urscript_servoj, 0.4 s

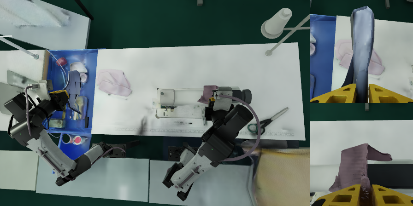R joints -38 75 108 -84 -26 -28, 253 -334 397, 72 1 -69, 1 -100 -1, 8. L joints 31 79 110 -85 31 18, 282 303 392, 70 -17 -69, -3 -98 21, 9. Camera 137 -209 1151, 13 15 -98, 3 -99 -14
servoj([-0.6647, 1.3044, 1.8905, -1.4725, -0.4611, -0.4955]) # right
rq_move(232) # right
servoj([0.5472, 1.3834, 1.9274, -1.4852, 0.5462, 0.3190]) # left
rq_move(231) # left

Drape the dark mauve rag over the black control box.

servoj([-0.6647, 1.3044, 1.8905, -1.4724, -0.4602, -0.4955]) # right
rq_move(255) # right
rq_move(255) # left
